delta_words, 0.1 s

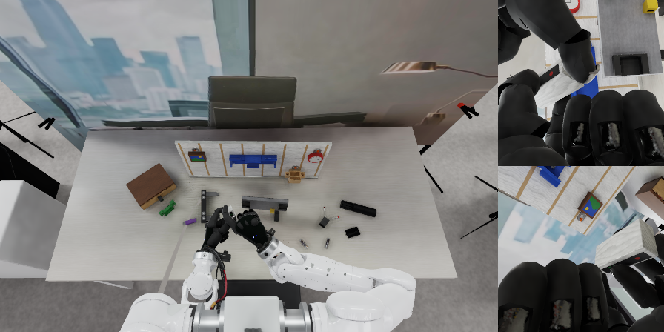R -64 996 318, -58 59 57, 31 80 -51, 67, tips -43 -105 199, -31 -192 202, -19 -118 105, -9 -115 98, 5 -116 88. L -77 1003 319, 74 -38 55, -27 58 77, 26, tips -19 136 200, -13 167 192, -13 122 113, 1 121 103, 13 122 90. Camera 1233, -1 89 45, 100 2 0

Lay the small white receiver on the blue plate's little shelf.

R right 1 down 1 away 1 close 39t509493500i509510498 L close 26t500500500i500500500r500500500l500500500
